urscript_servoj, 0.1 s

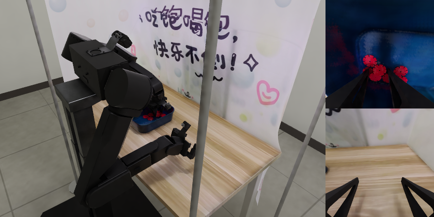R joints 31 4 -2 -124 -6 1 26, 290 -217 91, 93 3 -37, 2 -100 -3, 99. L joints 57 -38 -95 101 49 -11 -70, 349 133 23, 9 0 -100, -99 -11 -9, 44. Camera -340 -858 877, 49 67 -56, 81 -59 0
servoj([0.5331, 0.0747, -0.0384, -2.1640, -0.1092, 0.0152, 0.4463]) # right
rq_move(2) # right
servoj([1.0027, -0.6554, -1.6636, 1.7665, 0.8619, -0.1936, -1.2139]) # left
rq_move(143) # left

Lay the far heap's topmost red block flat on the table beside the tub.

rq_move(1) # right
servoj([1.0143, -0.6524, -1.6775, 1.7642, 0.8689, -0.1965, -1.2128]) # left
rq_move(145) # left
